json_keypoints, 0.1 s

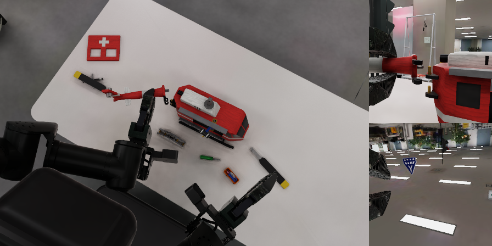R 373 -268 276, 87 -31 39, -38 8 92, 21. L 452 156 126, 95 30 -11, -10 -6 -99, 24. Camera 168 -121 1179, 23 13 -97, 49 -87 0
{"right": {"points": [268.7, -229.8, 229.9, 380.4, -269.3, 257.5, 365.1, -265.9, 294.8]}, "left": {"points": [338.0, 120.1, 138.8, 449.7, 154.5, 104.0, 453.9, 157.0, 147.4]}}

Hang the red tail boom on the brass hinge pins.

{"right": {"points": [268.7, -229.6, 229.9, 380.6, -269.2, 257.2, 364.8, -265.7, 295.4]}, "left": {"points": [341.9, 116.9, 138.8, 454.9, 152.1, 116.4, 456.7, 153.2, 136.3]}}
